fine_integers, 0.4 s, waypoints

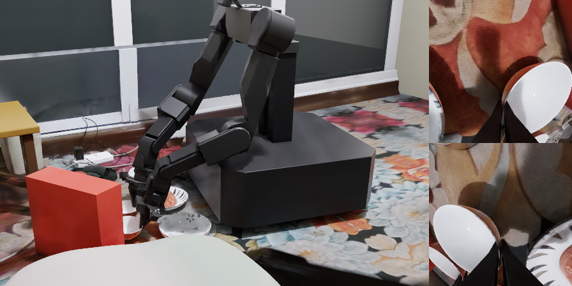R 567 21 46, 31 23 -92, -74 -55 -39, 4. L 569 180 42, 39 -2 -92, 92 -4 39, 3. Base. Camera 778 1689 895, -28 -90 -34, -95 30 0
56702,2051,4610,-24841,12462,-2589,410,56908,17950,4207,20380,19544,3888,322,0,0,0

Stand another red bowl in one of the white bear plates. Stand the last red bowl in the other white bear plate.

56722,2374,9936,-24894,12347,-2657,0,57413,16931,9928,20506,19226,3931,0,-12,-13,2
